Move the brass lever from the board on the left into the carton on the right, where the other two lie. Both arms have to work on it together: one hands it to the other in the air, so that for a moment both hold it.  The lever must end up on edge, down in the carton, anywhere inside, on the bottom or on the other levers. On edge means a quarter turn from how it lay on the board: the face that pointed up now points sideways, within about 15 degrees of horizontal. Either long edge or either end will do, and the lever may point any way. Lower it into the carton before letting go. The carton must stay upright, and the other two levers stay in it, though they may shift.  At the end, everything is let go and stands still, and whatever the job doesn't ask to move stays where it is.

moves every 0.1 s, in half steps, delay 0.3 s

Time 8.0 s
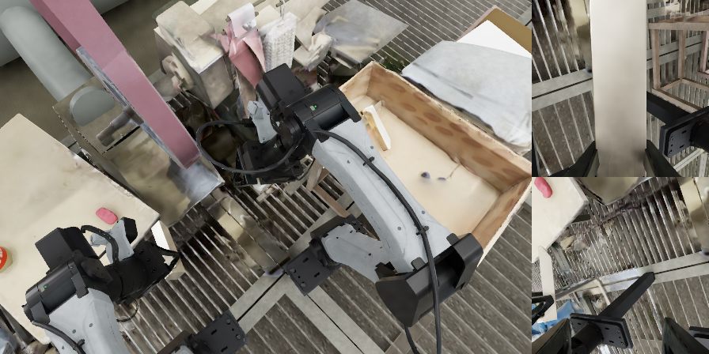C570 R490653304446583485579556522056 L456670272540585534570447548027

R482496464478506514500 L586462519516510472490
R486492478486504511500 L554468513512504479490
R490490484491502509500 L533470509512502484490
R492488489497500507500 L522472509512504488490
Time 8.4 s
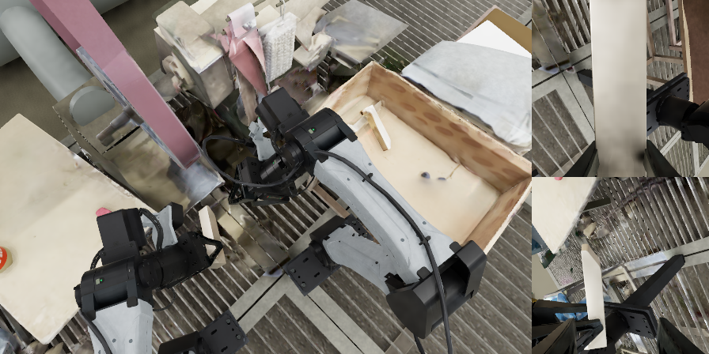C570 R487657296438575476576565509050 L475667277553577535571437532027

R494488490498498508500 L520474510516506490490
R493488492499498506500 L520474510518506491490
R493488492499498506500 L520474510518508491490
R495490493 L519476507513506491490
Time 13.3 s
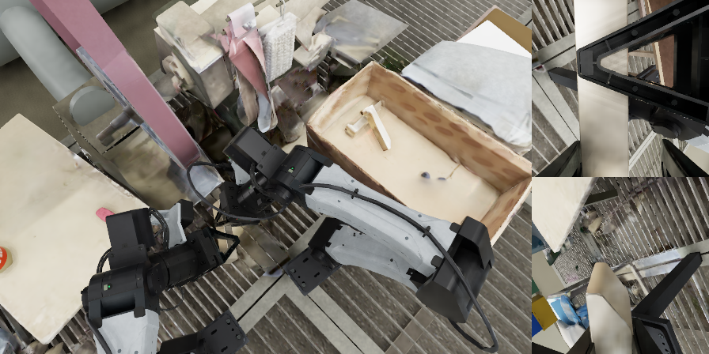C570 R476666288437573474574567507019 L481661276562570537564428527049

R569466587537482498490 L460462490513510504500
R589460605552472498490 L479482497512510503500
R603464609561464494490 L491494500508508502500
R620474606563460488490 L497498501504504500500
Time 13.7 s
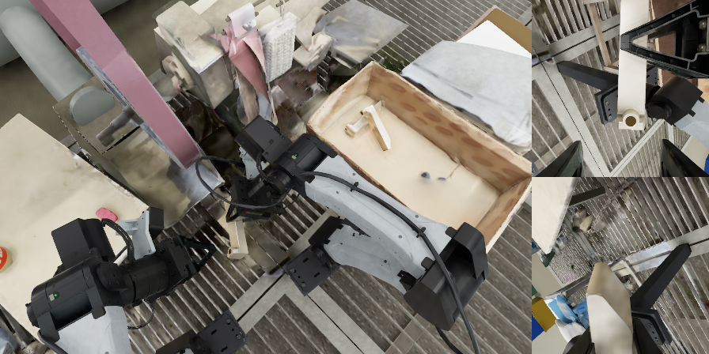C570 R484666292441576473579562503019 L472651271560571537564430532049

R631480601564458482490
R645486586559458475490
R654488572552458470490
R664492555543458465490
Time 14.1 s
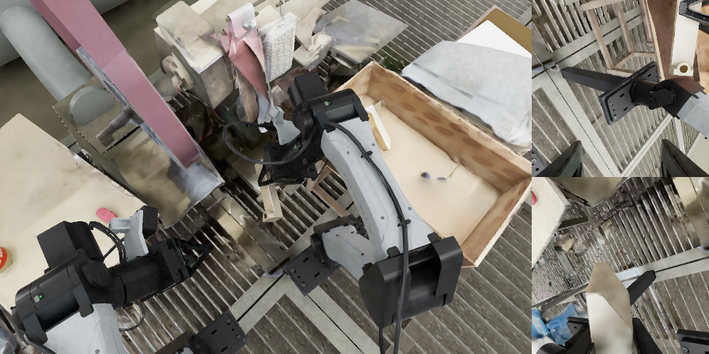C570 R501661310445583487581556518019 L470649271559571538567430525049

R669496541536460462490
R673500523526460459490
R675502506518462458490
R676504489509462458490
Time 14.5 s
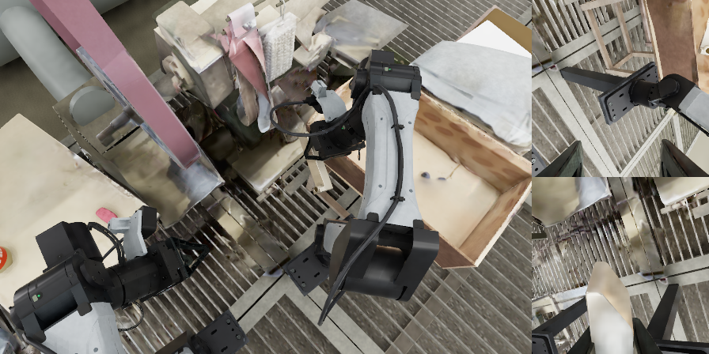C570 R525658323455589504584540537019 L470649271560570538566430525049

R677506479502464459490
R676512471495464460490
R675516469490464460490
R666542469485464462490
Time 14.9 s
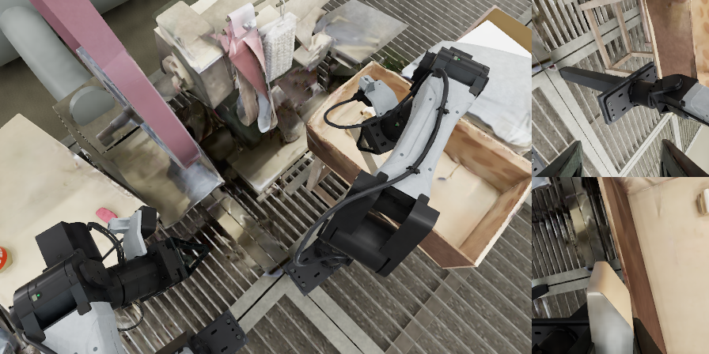C570 R552659327470595511585521548019 L470649271560570538566429526049

R658564467482466464490
R622600463477468469490
R594624461475472473490
R547642454474480485490
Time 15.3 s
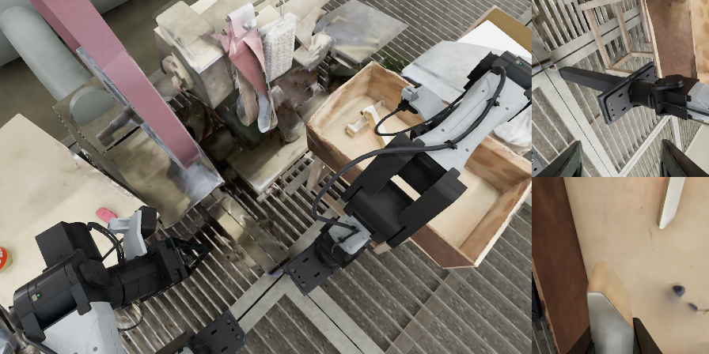C570 R579664326485598510582506557019 L470649271560570538566429526049

R515650450473488496490
R503630453476492499490
R499608455478496500490
R500578458480496499490
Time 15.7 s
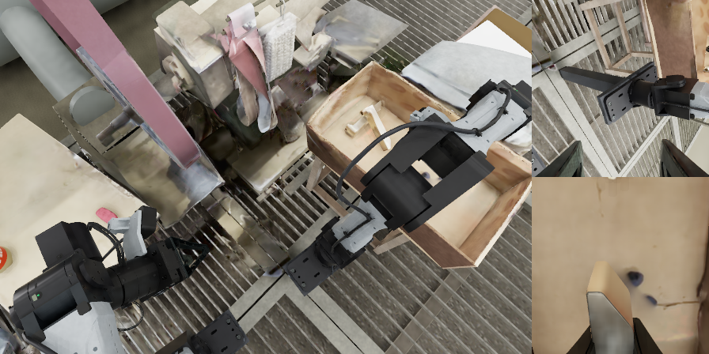C570 R594684327499600508575495566019 L470649271560570538566429526049

R501558461481498498490
R501534461483498498490
R503522461484498497490
R502514463484498497490
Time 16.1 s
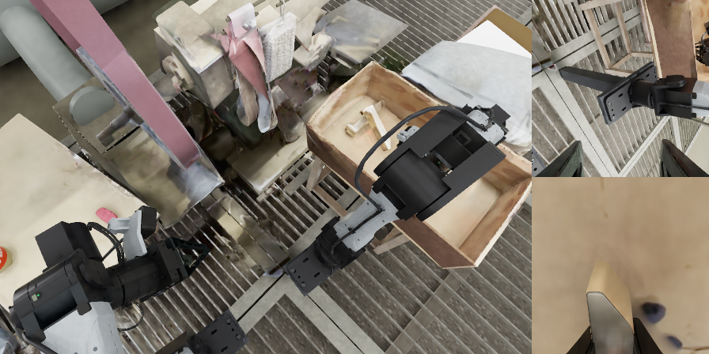C570 R594700326498600506574498567019 L470649271560570538566429526049

R502512463484498497490
R504512464484500497490
R504512464484500497490
R504510469486500498490
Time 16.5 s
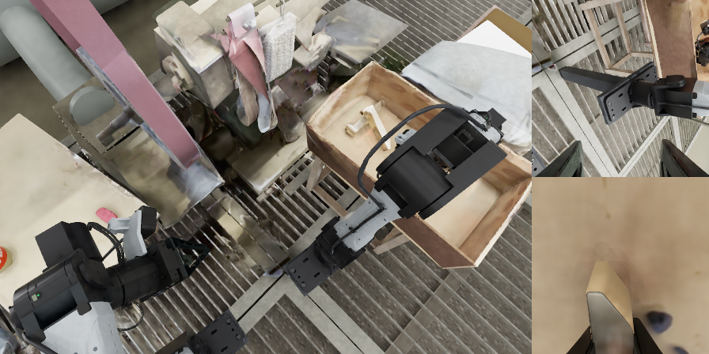C570 R594702325497600506574498568019 L470649271560570538566429526049

R502506477488498497490
R502504487492498498490
R501502494
hold
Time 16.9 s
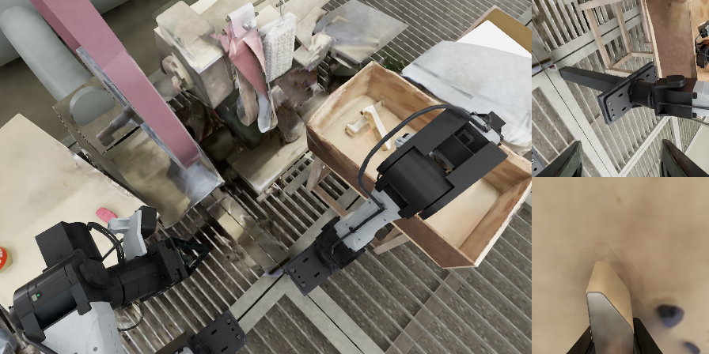C570 R594703323498600502574500568019 L470649271560570538566429526049

hold
hold
hold
R499504502
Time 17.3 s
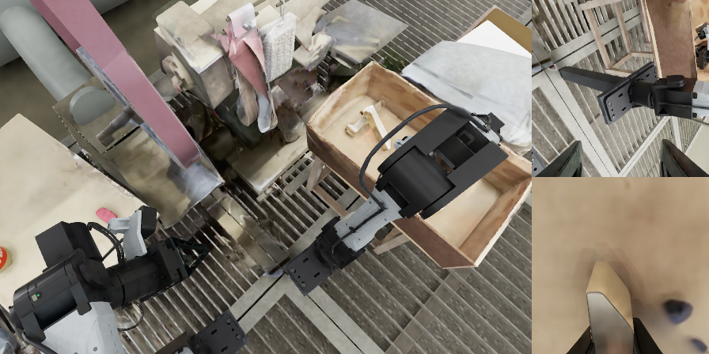C570 R594703321499600499573501568019 L470649271560570538566429526049

R501510503
R499514502
R497518501
R499518502
R497518501
R497518501
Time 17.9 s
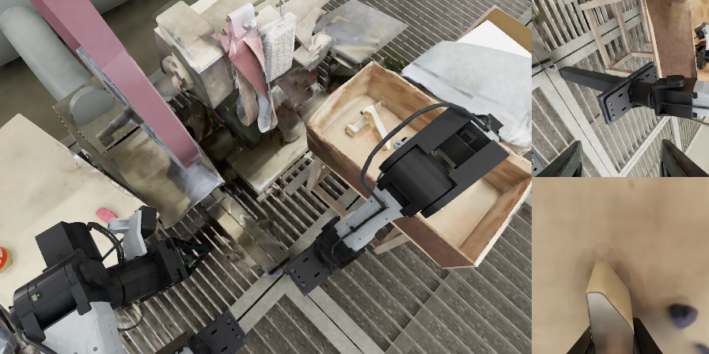C570 R594705321499600499573502568019 L470649271560570538566429526049

R497520501
R496522500
R500500500
hold
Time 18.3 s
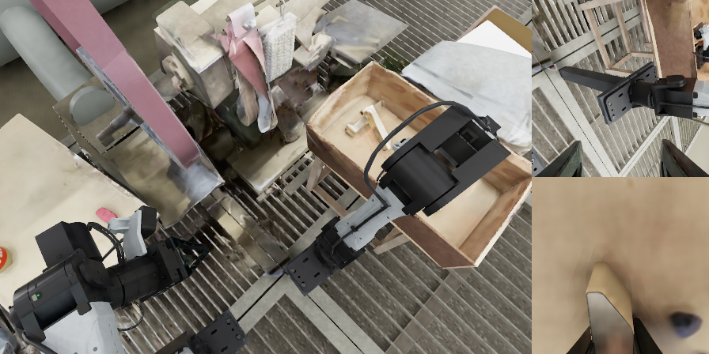C570 R594706321499600499573502568019 L470649271560570538566429526049

hold
R505500504
R505500504501500498521
R505500504501500498521
R504500502501500498517
hold
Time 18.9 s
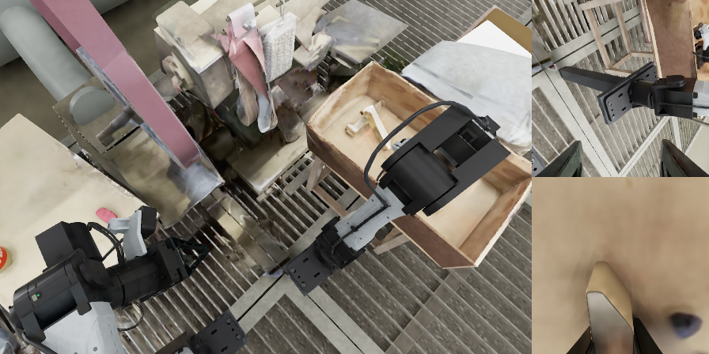C570 R594707321499600499573502568020 L470649271560570538566429526049

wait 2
R499482502
R499462502
R502418505
R506378510505500494500
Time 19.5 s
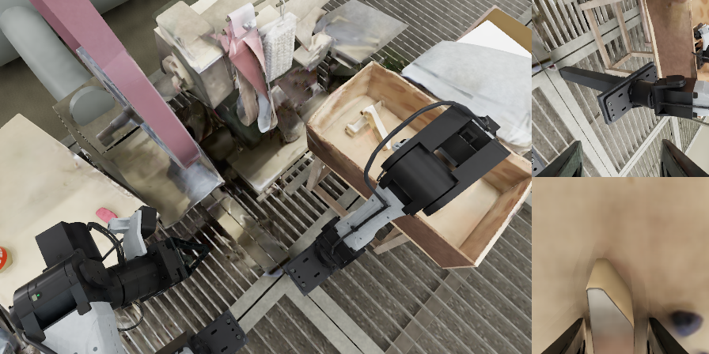C570 R594707321499600498573502568039 L470649271560570538566429526049

R513348519510500489500
R510342520510500489500
R504358520509500491500
R499372520507502490500
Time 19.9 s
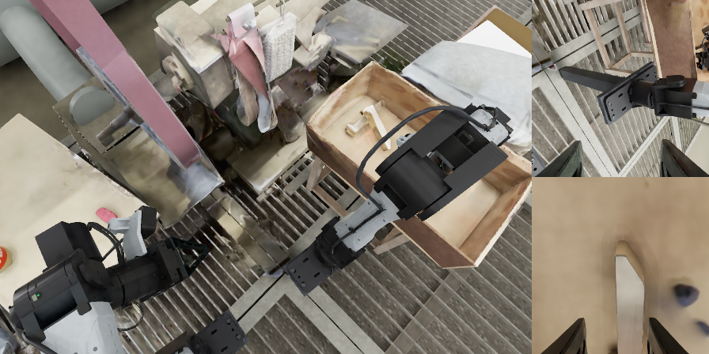C570 R593695320495600495573507568039 L470649271560570538566429526049

R498402519506502492500
R496426518506502492500
R494456513505502494500
R494474508504500495500
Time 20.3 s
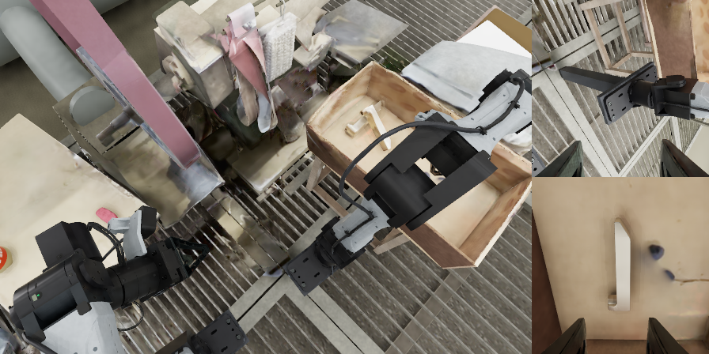C570 R594673321497600496573505568039 L470649271560570538566429526049

R492482507
R492482507
R494482508
R494482508
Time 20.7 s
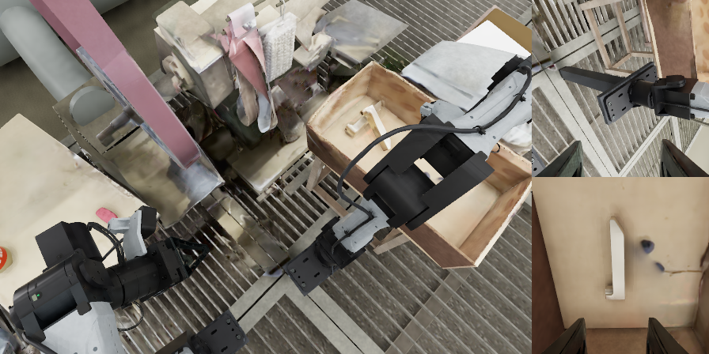C570 R595668322498600497574503568039 L470649271560570538566429526049

R495484506
R496488505
R496496503
hold
hold
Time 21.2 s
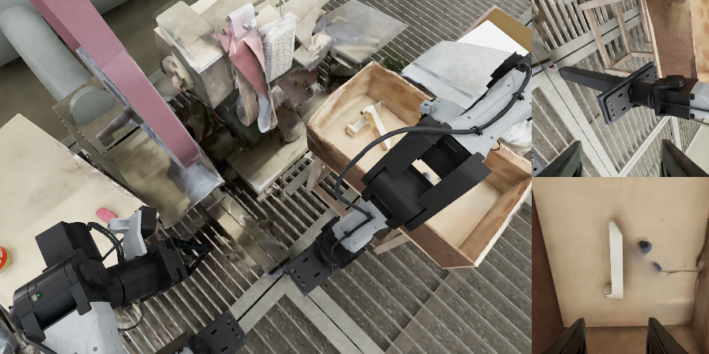C570 R594666323500600498573501568039 L470649271560570538566429526049

hold
hold
hold
hold
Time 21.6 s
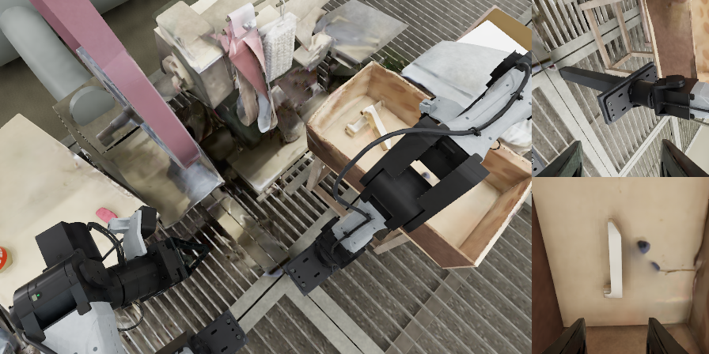C570 R594665323500600498574501568039 L470649271560570538566429526049

hold
hold
hold
hold
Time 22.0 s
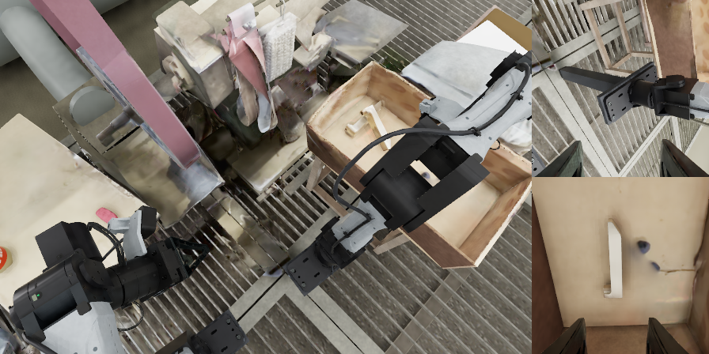C570 R594665323500600498573501568039 L470649271560570538566429526049

hold
hold
hold
hold
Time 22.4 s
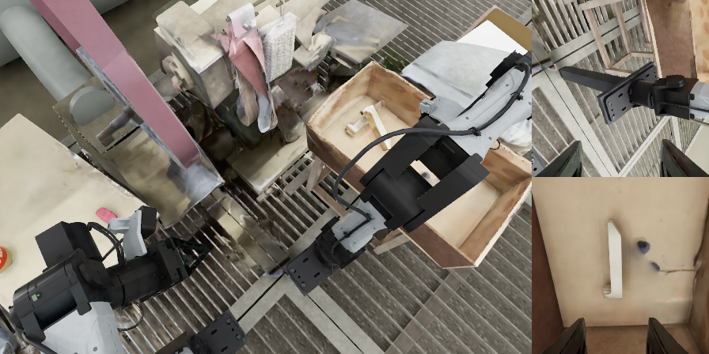C570 R594665323500600499573501568039 L470649271560570538566429526049

done
